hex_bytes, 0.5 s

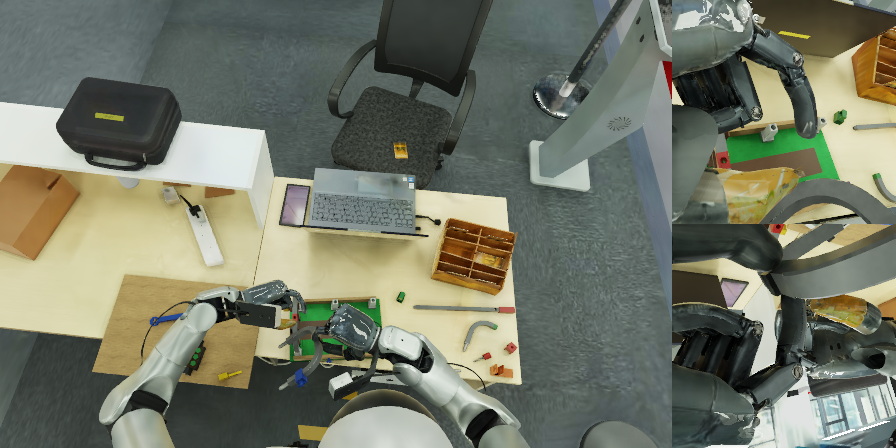R -30 1017 226, -77 64 2, -57 -69 44, 12, tips 29 114 122, 18 133 132, 2 107 74, -19 110 78, -39 109 74. L -73 1024 285, 67 55 -50, -56 -6 -83, 24, tips 55 -113 114, 57 -145 129, 28 -105 68, 7 -114 72, -12 -119 68. Camera 1320, 1 89 46, 100 -1 0

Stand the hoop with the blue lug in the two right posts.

69A7157929846B0684FFF8008008008008008008008008008008008008008008006518E991B8768FD83F94A7FE8348248167B3809800800800800800800800800800
